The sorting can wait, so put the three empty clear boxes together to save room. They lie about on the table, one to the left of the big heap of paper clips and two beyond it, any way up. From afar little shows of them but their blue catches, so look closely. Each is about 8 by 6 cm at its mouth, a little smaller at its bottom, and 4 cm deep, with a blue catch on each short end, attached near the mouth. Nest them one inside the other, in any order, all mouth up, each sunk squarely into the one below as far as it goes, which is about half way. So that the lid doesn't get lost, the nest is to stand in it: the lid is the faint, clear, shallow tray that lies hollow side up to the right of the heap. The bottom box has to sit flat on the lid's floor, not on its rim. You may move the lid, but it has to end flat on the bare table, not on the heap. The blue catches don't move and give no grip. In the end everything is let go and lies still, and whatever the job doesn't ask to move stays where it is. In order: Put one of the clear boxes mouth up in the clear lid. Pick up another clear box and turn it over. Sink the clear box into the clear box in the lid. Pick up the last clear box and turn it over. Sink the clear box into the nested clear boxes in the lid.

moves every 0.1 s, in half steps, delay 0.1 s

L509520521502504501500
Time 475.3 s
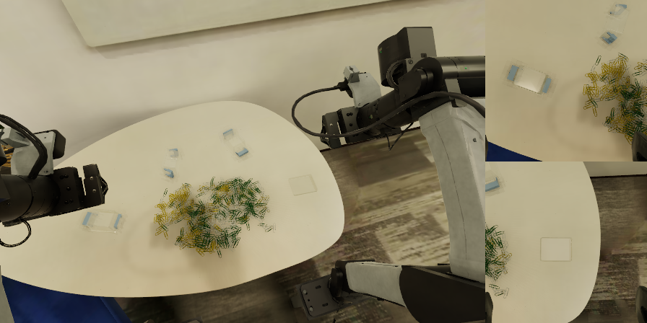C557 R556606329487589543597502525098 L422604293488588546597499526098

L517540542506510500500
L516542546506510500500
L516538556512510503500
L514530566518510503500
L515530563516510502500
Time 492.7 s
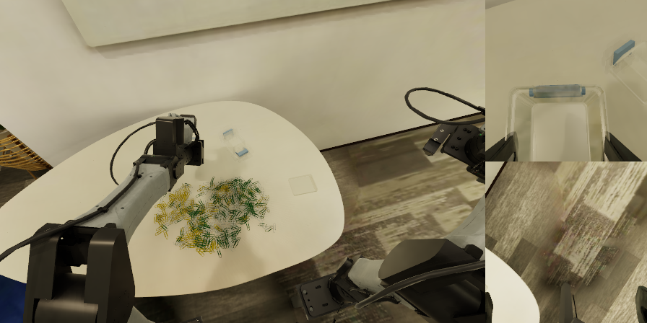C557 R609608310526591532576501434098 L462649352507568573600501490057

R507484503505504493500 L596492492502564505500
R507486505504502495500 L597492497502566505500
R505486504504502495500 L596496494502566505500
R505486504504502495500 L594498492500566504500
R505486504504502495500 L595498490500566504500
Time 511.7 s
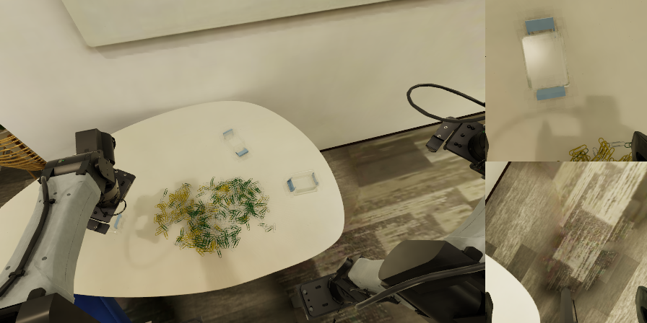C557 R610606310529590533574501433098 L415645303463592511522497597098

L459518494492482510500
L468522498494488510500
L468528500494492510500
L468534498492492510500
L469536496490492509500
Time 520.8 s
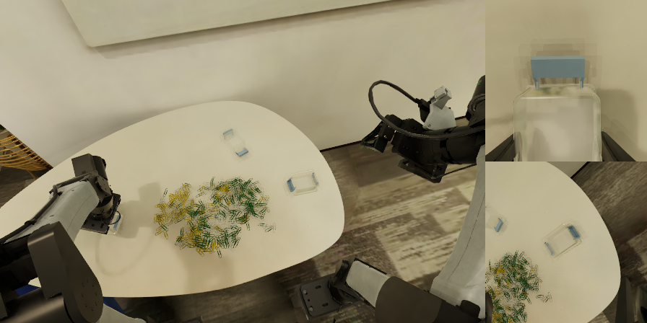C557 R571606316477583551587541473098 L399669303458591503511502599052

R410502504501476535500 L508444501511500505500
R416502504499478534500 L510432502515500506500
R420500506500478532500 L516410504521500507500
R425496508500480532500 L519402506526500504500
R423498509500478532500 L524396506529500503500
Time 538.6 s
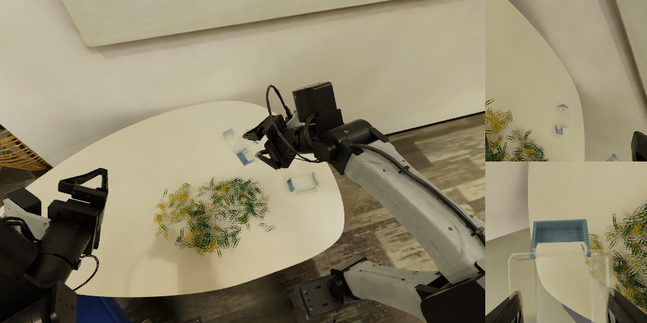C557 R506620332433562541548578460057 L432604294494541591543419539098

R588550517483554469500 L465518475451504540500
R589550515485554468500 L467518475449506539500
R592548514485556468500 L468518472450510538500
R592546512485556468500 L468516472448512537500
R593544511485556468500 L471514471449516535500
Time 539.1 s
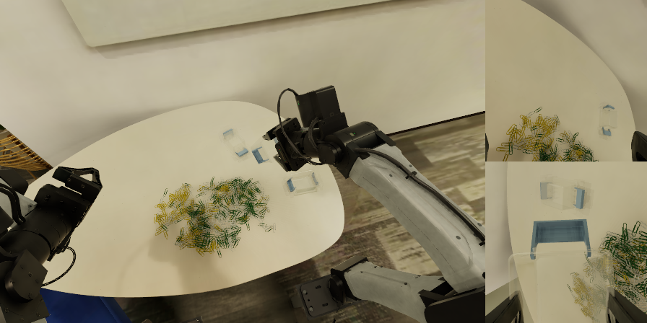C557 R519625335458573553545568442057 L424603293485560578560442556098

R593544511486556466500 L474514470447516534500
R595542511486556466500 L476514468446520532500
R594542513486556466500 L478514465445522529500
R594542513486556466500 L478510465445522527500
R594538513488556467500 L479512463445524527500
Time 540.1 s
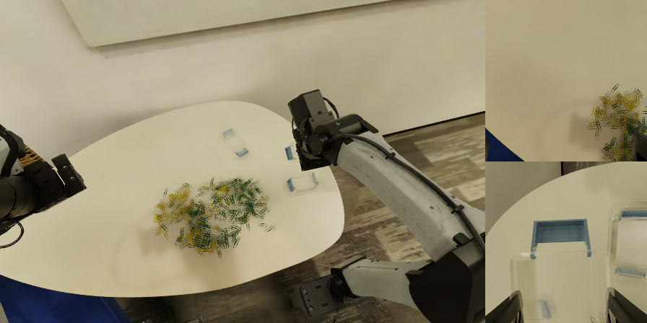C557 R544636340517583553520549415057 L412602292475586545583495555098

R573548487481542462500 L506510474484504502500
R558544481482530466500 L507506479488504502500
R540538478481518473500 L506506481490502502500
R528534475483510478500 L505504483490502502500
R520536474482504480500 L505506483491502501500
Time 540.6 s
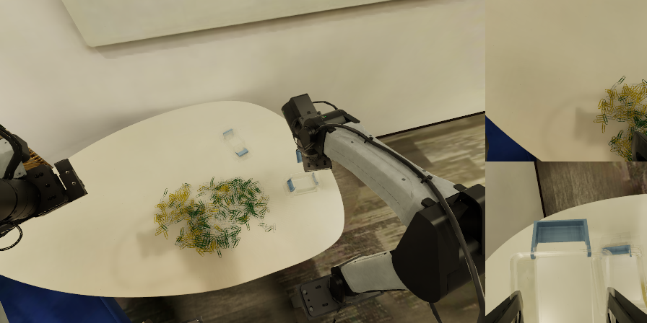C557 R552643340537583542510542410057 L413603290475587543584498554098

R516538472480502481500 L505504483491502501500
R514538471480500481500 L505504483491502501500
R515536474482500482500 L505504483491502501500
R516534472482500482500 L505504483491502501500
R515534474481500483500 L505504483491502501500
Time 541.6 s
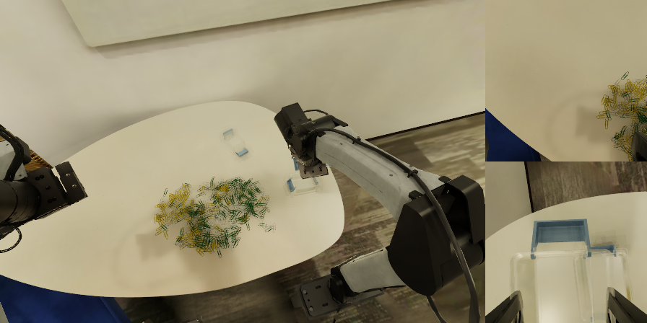C557 R551648338539584538513536408057 L413603289475588540584499554098

R518518482486502486500 L505502493
R518518482486502486500 L503502493
R518518482486502486500 L503502493
R518518482486502486500 L503502493
R518518482486502486500 L503502493
R518518482486502486500 L503502493
R518518482486502486500 L502500494
R518514484488502486500 L504500495
R514508486493502491500 L503500497
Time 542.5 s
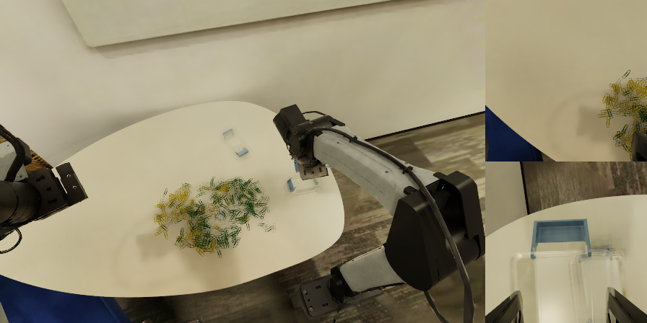C557 R552650337542584535514533406057 L413604288474588540584500554098

R508502490496500494500
R507502494
R504500495
R504500495
R504500495
R504500495
R504500495
R504500495
R504500495
R503500497
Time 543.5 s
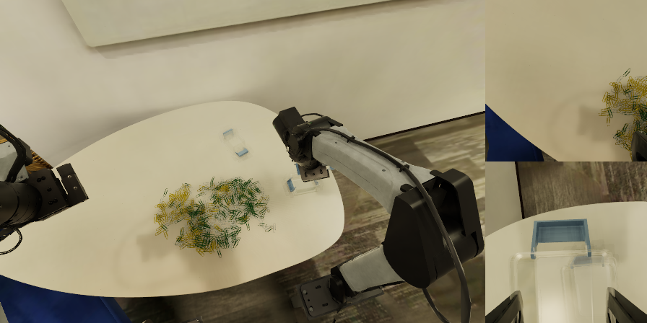C557 R553651336544583533514530406057 L413603288474588539584501554098

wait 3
R497502501498500499500
R493508501496498498500
R493510501
R490514502494498498500
R490514504494498498500
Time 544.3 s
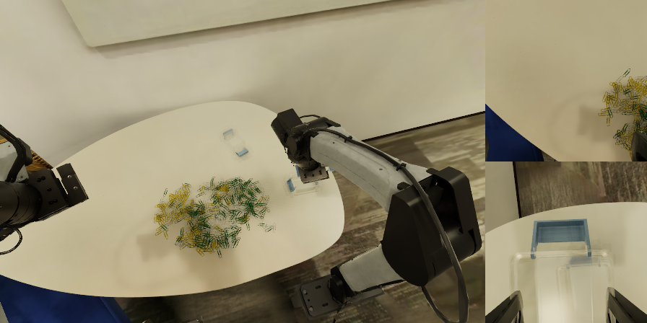C557 R552652335545583532515528405057 L413603288474588539584501554098

R491514505494498500500
R490512502494498500500
R490510502496498500500
R490508502
R489510500496498500500
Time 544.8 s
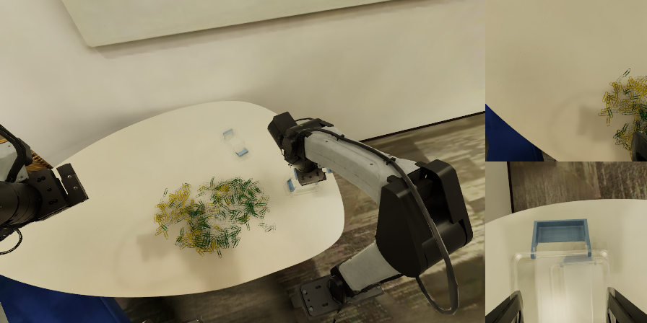C557 R552654335546584529517524404057 L413603288474588539584501554098

R490512498496496500500
R490512498
R490510494496496500500
R489510489496496500500
R489510489496496500500
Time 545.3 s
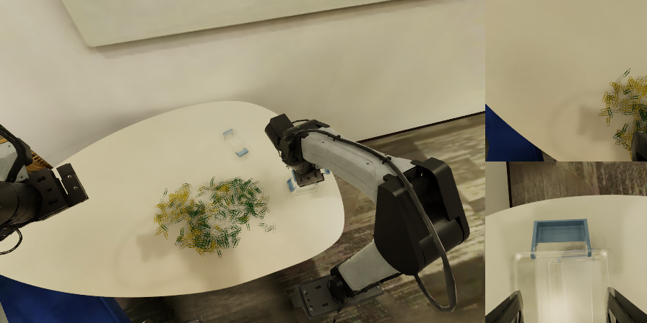C557 R550655334546584529519523405057 L413603288474588539584501554098

R490510487496496500500
R490508487496494498500
R492506488
R492504488
R492502488499496502500
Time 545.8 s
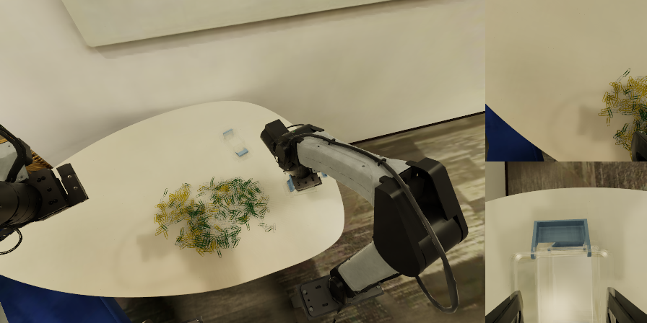C557 R548657332546584529523520405057 L413603288474588539584501554098

R494500489
R492500488499496502500
R491500490499496502500
R492502492
R494504498497500503500
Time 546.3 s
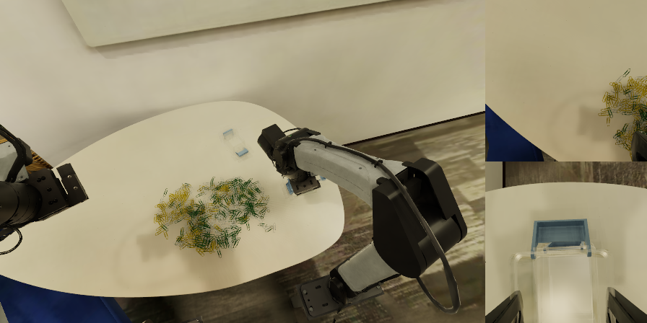C557 R547659330546584528526518405057 L413603288474588539584501554098

R497502501493504506500
R497502503490506509500
R496502505486508512500
R494504504486508514500
R496504505483508515500
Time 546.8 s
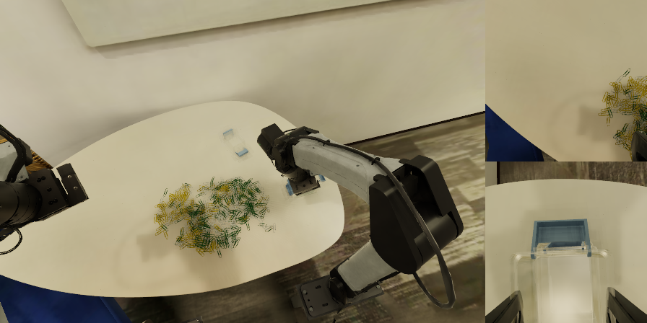C557 R547659330546585525525515404057 L413603288474588539584501554098

R496506505481506514500
R497506507479504513500
R498508506479500513500
R496508505479500513500
R496510505482498512500
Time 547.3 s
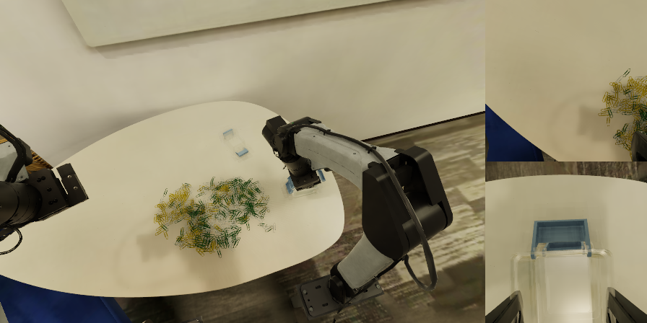C557 R548660331543589516520507402057 L413603288474588539584501554098

R494512504486498512500
R495514502490498509500
R495514502492500508500
R494516504495500507500
R495518507495500507500
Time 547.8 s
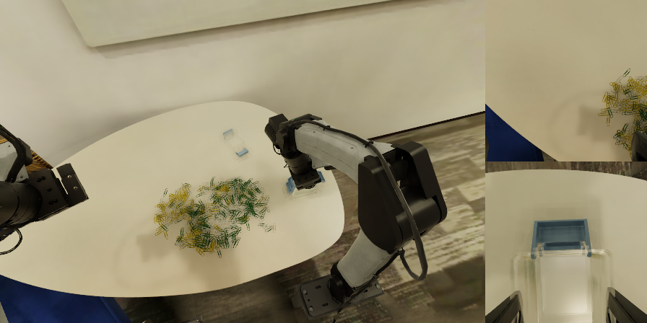C557 R548662331541591511521502402057 L413603288474588539584501554098

R497520507497500507500
R496518505497500507500
R497514503497500507500
R496514500497500507500
R496514500497500507500
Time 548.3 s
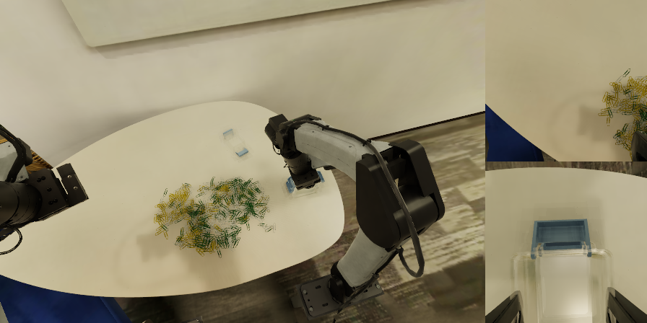C557 R548663332541591511521502402057 L413603288474588539584501554098

R496514500497502507500
R500500500500500500500
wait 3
R504510502498502504508 L521512517
R504520502495502507500 L544522536502502501500
R502520501495500507500 L542520535
R500520500495500507500 L538518538508496501500
R498520499495500507500 L538514544511492505500
R496518498495500507500 L548520552511492505500
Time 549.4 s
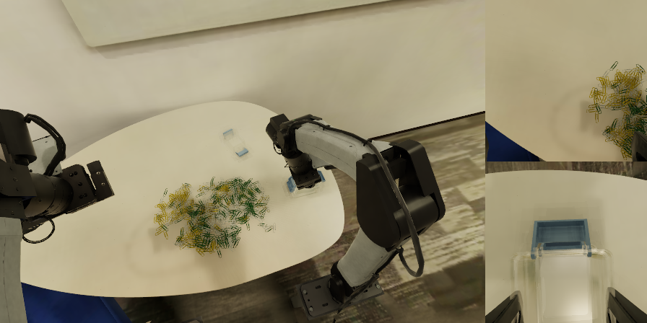C557 R549663332541591511521503402057 L422608293477589539587501549098

R496518498495500507500 L534512542510492502500
R496516498497500507526 L528512542510490502500
R496514498498500506526 L532516548509490504500
R494508498498500506516 L548528557507492503500
R493504501 L535522547506492502500
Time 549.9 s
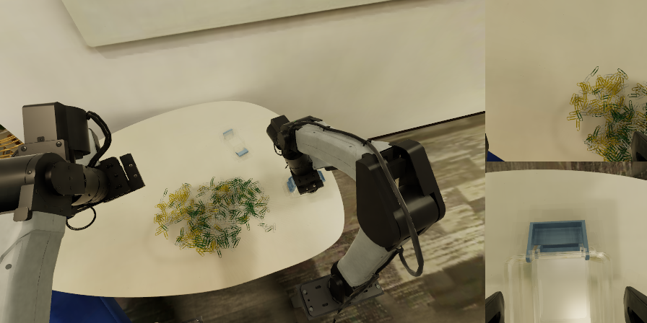C557 R549664332541591511521502402082 L433612301476587543588501547098

R494504500 L530522547507490503500
R494504500 L535522551509490504500
R494504500 L529520545507490503500
R487482499502500505500 L538526548506492502500
R484460498506500507500 L539526551507492503500
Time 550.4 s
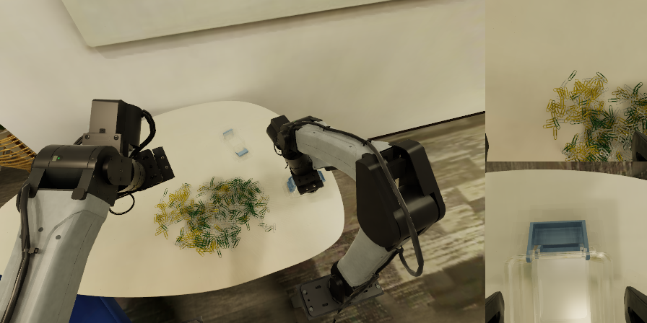C557 R549664332541591511521502402082 L443617309476586544589501545098

R482440497510500508500 L550528558507494503500
R479412498517500511500 L557532561507494503500
R477396497521500513500 L554532564507492503500
R482402492517500511500 L545524558510492502500
R507414483510496506515 L543518557512492503500
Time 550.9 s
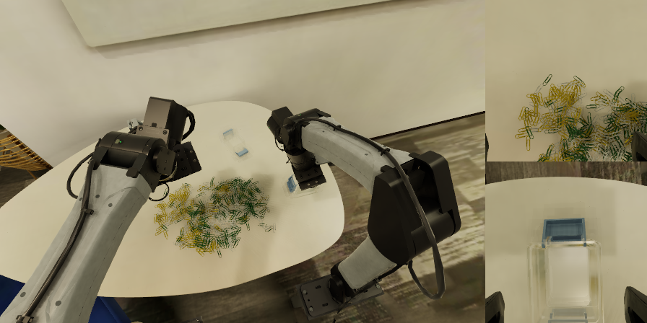C557 R548653332538591518522510403082 L455624318475586545590503544098

R532424476506490502515 L543510557514492502500
R548426472502486501508 L548510561514494502500
R564428472501480498500 L553514565513494501500
R572436472497476497500 L557516567512494503500
R572444472495472496500 L558518568512496503500
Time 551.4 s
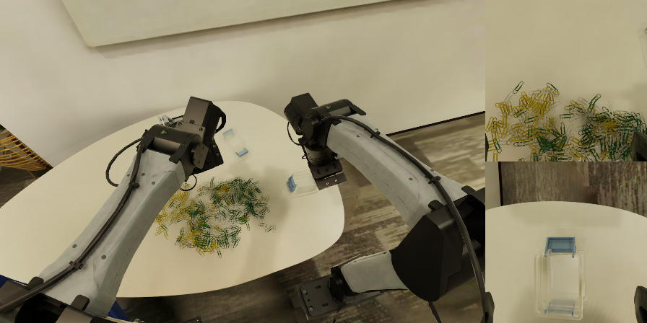C557 R555639328535590524526515405097 L466630327475584547590503543098

R572448472493470495500 L559520566512496503500
R568454472491466496500 L556520564512496503500
R548464479493470497500 L540512554512494503500
R543464481492470499500 L545514553512494503500
R541462485496470500500 L548516557510494502500
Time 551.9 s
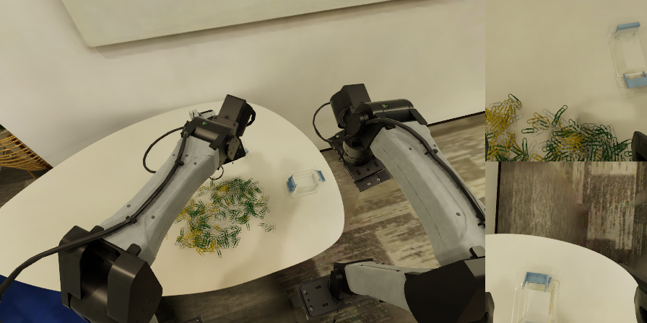C557 R571631322536590525538510408097 L478635337474583550591503542098

R549454486498470499500 L560520564510496502500
R533458494502476501500 L541518547507496503500
R530454495504474500500 L538520544507496503500
R537452494502472501500 L541518547507496503500
R551446491503472499500 L554522562509496504500
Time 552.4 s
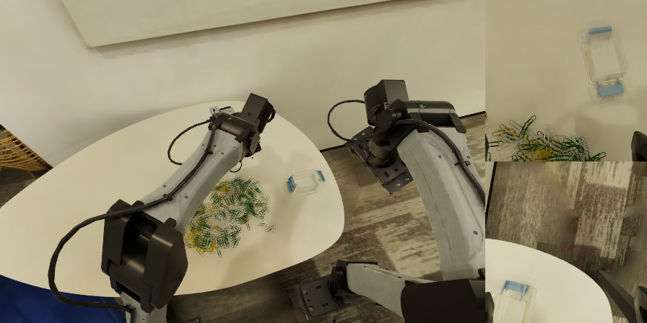C557 R580626318535591524548504412097 L489640345475581553591502541098

R536452496506476500500 L541522543507496505500
R529456499506472500500 L531536541504496506500
R529458497504472500500 L522542546502496505500
R540452497506472500500 L528546564505496504500
R552444496505472498500 L513556557503496503500
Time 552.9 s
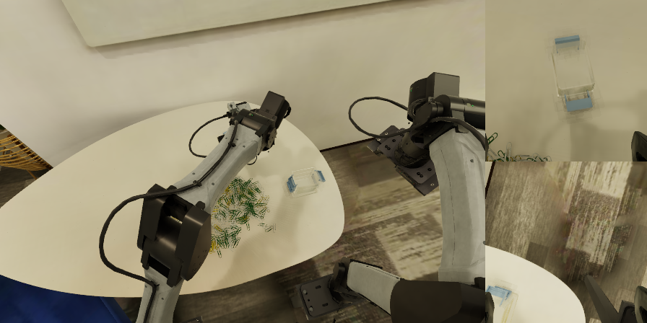C557 R591620315533591524555502417097 L498645355475579556592501540098

R554442496505468498500 L496558546502496505500
R550446499503466497500 L484548539
R540458502503466499500 L484536539
R530466506503468499500 L482524532
R523470507504472500500 L483516525
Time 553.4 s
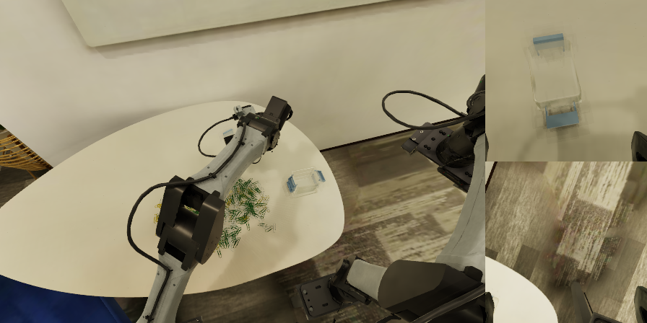C557 R603612310532591527563500423097 L501654361474579556592501540098

R518470510507476499500 L488508519
R514472512509480499500 L489506515
R514472514509484499500 L489506515
R514474514509486499500 L488506512
R514474514510486498500 L488506512
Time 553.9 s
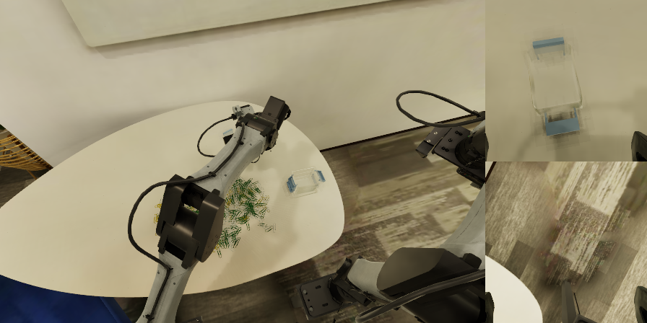C557 R608610309530591527570498428097 L500655362474578557592501540098

R514476514510488498500 L488508512
R512474514510488498500 L488508512
R508478516510490498500 L488506512
R504480517511492500500 L488508512
R501482518511494500500 L488508512
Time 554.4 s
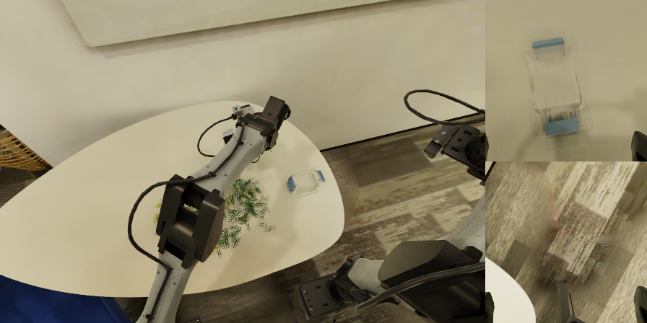C557 R610608308530591528572498431097 L500654362475578557592501540098

R501482518511494500500 L488508512
R503482519512494498500 L488508512
R503482519512496498500 L488508512
R503482519512496498500 L489506511
R503482519512496498500 L489506511
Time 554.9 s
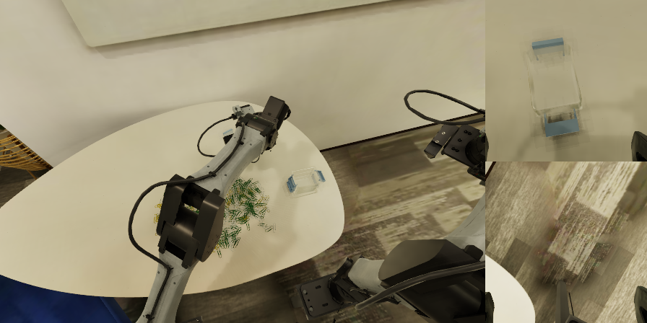C557 R610608308529592528573498432097 L500655362474578557592501540098

R503482519512496498500 L489506511
R503482519512496498500 L489506511
R503482519512496498500 L489506511
R503482519512496498500 L489506511
R504484517510496498500 L489506511
R504490512507498499500 L489506511
R505494509 L491506507
R504496506 L494502504
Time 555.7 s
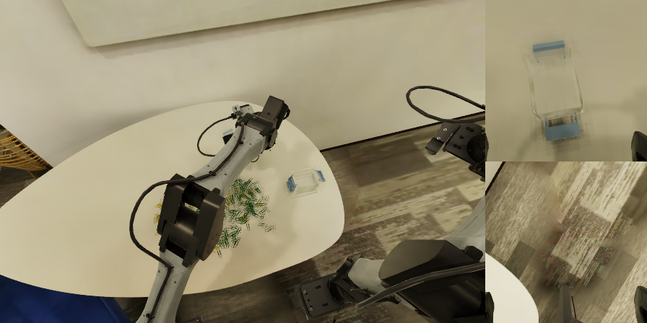C557 R610607309528591531574500433097 L499655363474578557591501541098

R504496506
R504496506
R504496506
R504496506
R504496506
R504496506
R503496503
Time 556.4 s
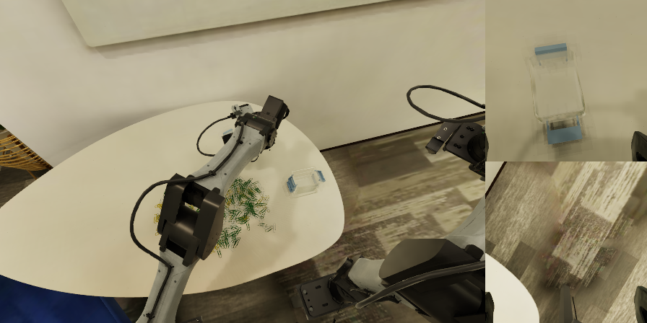C557 R610606310528590532574500433097 L499655363473577557591502541098

hold
hold
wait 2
L488516514
L475532529
L466546540500500500495
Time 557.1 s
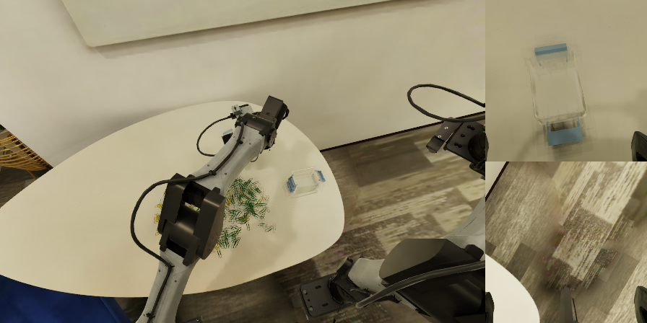C557 R610606310529590532574501433097 L498656364473577557591502541098

L466550540498502499495
L481536531499504497490
L496526524500506496492
L508518523502506494495
L510518522503506493500
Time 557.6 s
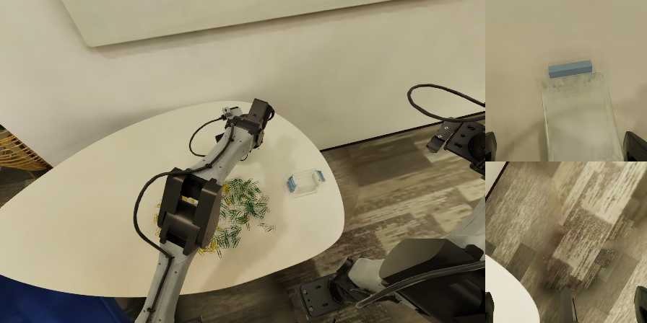C557 R610606310529590532574501433097 L491664370470577556590505542086

L509516515500504494500
L504516512499504493500
L504514512499502493500
L504514512499502493500
L504516512500502494500
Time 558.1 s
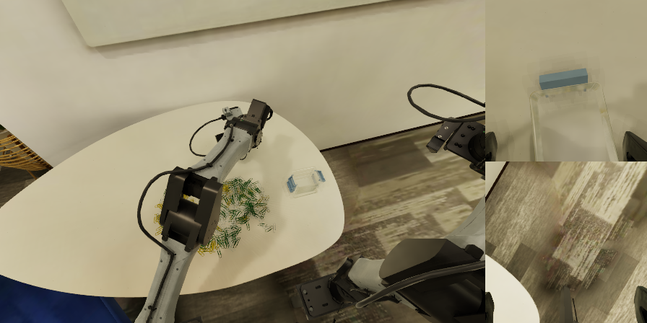C557 R610606310529590532574501433097 L491667373470577557591504542086

L504518510498504495500
L506516507498504495500
L507512505498504495500
L508508501498504495500
L510504502500504494500
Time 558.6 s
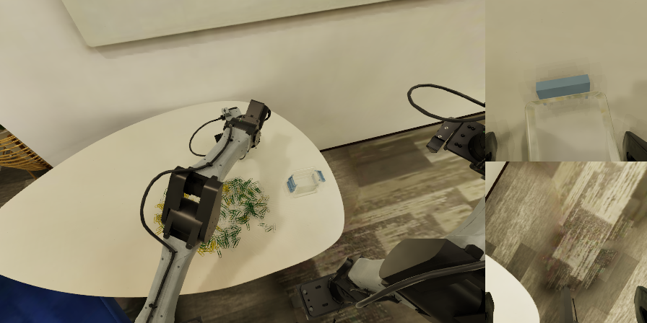C557 R610606310529590532574501433097 L490669375470577557591504542086

L510504502500504494500
L509504499499502493500
L508506497498502495500
L508508497498502495500
L508506497498502495500
L508506497498502495500
L508506497498502495500
L508508497498502495500
L506506496498502495500
L506506496
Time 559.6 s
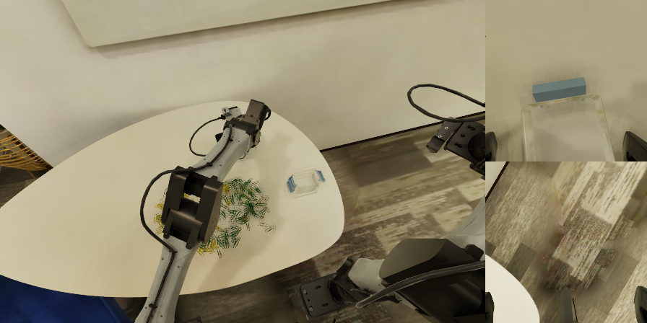C557 R610606310529590532574501433097 L490669375471576558591503541086

L506506496
L506506496
L506506496
L504506495
L504506495
L506506496
L504506495
L504506495
L504506495
L504506495
L504506495
L503506497
L503504497
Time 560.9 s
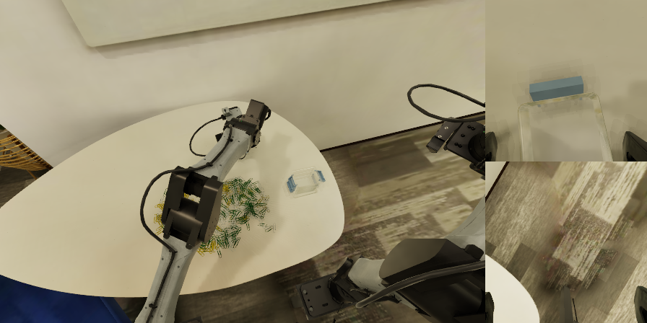C557 R610606310529590532574501433097 L491669375472577558591502541086

L502504496
R494500530511498505500 L502504496497500497495
R490502561520496508500 L502504496496500498495
R489502563520496508500 L502504496496500498490
R487506577524496510500 L502504496498500499490
R484508586527498513500 L502504496498500499490
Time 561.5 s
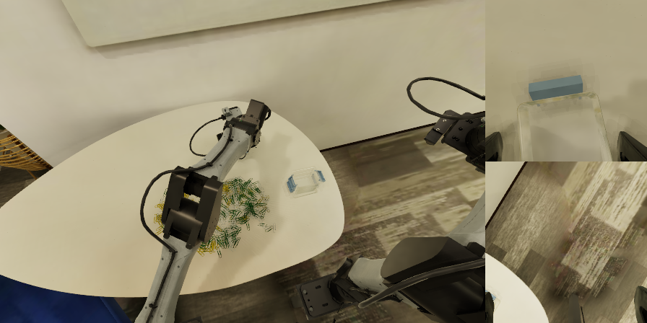C557 R610605316527588540575507435097 L491669375472577557591502541076

R481510598530498517500 L502504496498500499490
R478514604531496519500 L502504496498500499490
R478514606533496520500 L502504496498500499490
R476510605535496521500 L502504496498500499490
R470506604535494521500 L502504496498500499490
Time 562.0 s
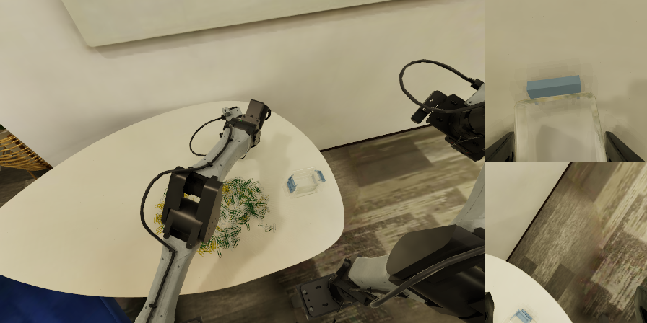C557 R607606333518581556577524440097 L491669375472577557591502541057

R465502605535492521500 L502504496498500499490
R462504601532492522500 L502504496498502499490
R457502599531490524500 L502504496498502499495
R453502597532490526500 L502504496498502499495
R452502588530490526500 L502504496498500499495
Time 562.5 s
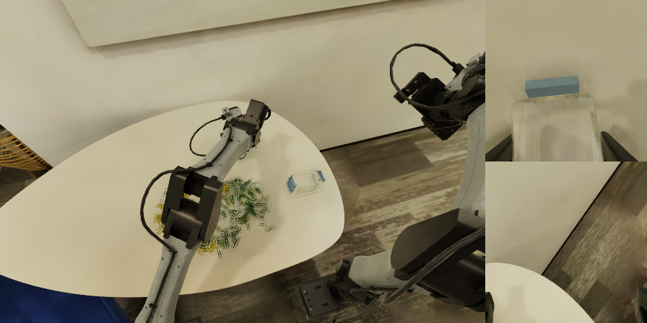C557 R601606350506570571576543451097 L491669375472577557591502541054

R445500585530488528500 L503476493502500496505
R439498585530486528500 L507448488506500496500
R447498571525486523500 L508440486507500494500
R444500566522484524500 L508412482513502490500
R442498562520484524500 L507384483519500486500
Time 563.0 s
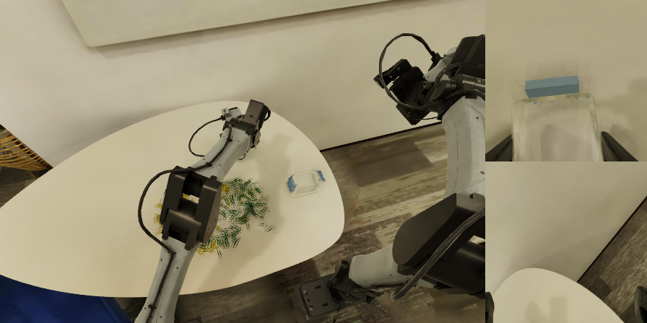C557 R591606364492557581572560465097 L490668374472578557591503541054

R433500563522482526500 L509362484525500482500
R446504547515486521500 L512376498526500485500
R440504544514484523500 L504392495529500477500
R432502548518482525500 L496412490529502471500
R427504545516480524500 L493428486526502470500
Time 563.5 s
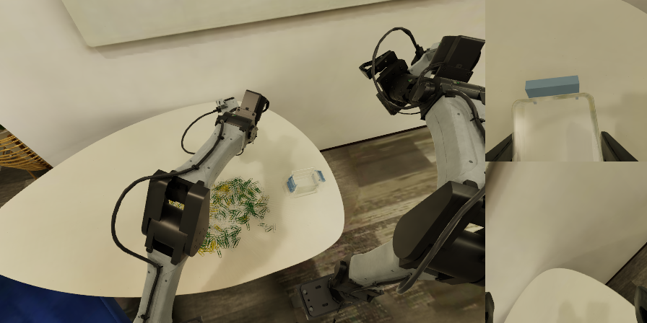C557 R582605373478546586567571479097 L490654370478575563592494539054

R417506543516476528500 L493414497532504464500
R415502543516474528500 L487404505539504458500
R423500535515476526500 L487412505538504462500
R416500530515474526500 L490410504538504460500
R410500523514472528500 L495408507542506457500
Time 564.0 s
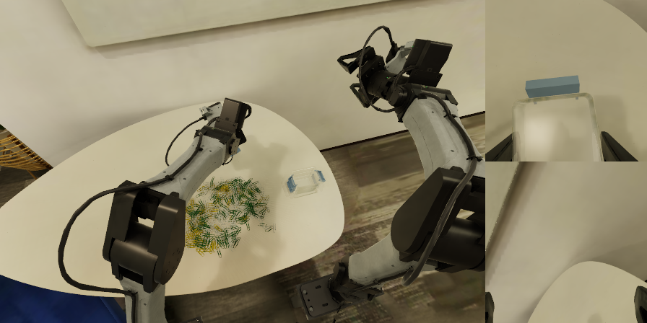C557 R568605381460534585558581495097 L485650364492572569590475537054

R421502519512474524500 L498416504538506462500
R414502514509472525500 L494412504538506460500
R412502509509468525500 L493404506541506459500
R418504505508472523500 L493412501537506463500
R412510498508468523500 L491406501540506462500
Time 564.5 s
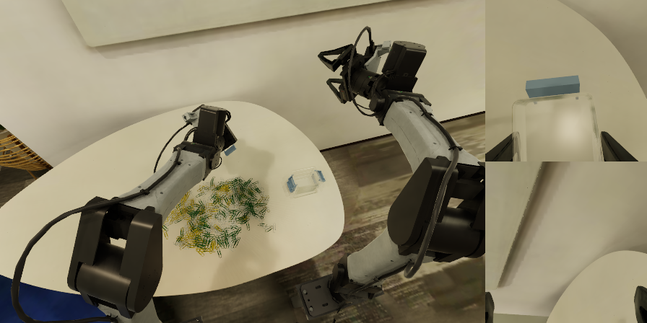C557 R554604384443521579546588509097 L481646361507563577583453531054

R408510492505466524500 L492402499541506459500
R417510491504468521500 L493410497540506462500
R412510483504466521500 L489404495540506460500
R410512478504464521500 L489400495544508458500
R425512477504470517500 L493406495539508464500
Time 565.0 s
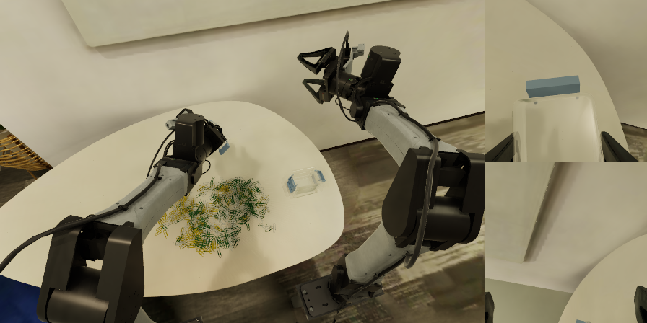C557 R539605383427510567532593520097 L477641358518550584572434524054

R421514471502466516500 L492402494541508463500
R420514464500464515500 L492398492542510461500
R425516467500466515500 L491404490541510465500
R420522458498464514500 L488402488541508465500
R420526452496462514500 L489398485543510464500
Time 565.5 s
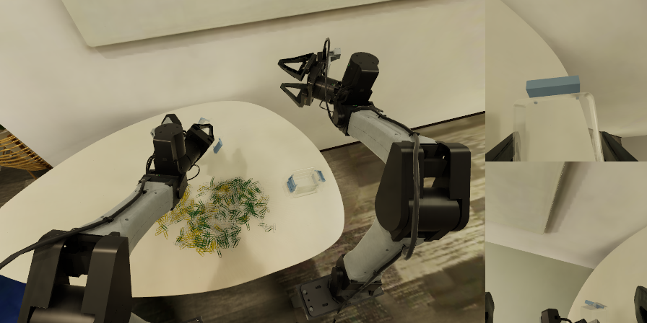C557 R524606378414502551518594528097 L472636356528535589557419514054

R429524453497466512500 L492400484540510467500
R427524446498464510500 L488398482542510466500
R430528440498462510500 L489394480543510464500
R435528443497464507500 L490400478542510466500
R436532436495462507500 L488400478542510466500
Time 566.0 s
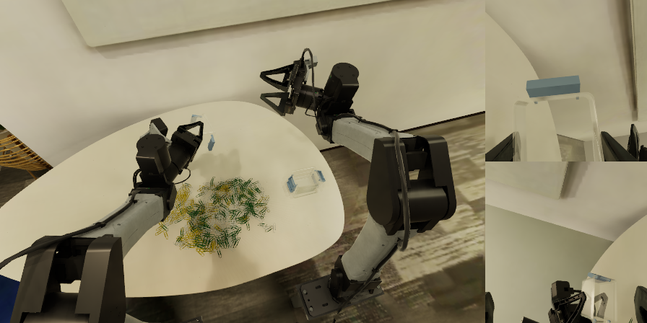C557 R511609370405496531506595530097 L468631354534518592540408503054

R435532432496462505500 L487396475545510465500
R439532433496464505500 L487402475542510468500
R434532436494466504500 L486412472539510469500
R432528439494468504500 L488422476536510472500
R434526444495472502500 L490432476532508474500
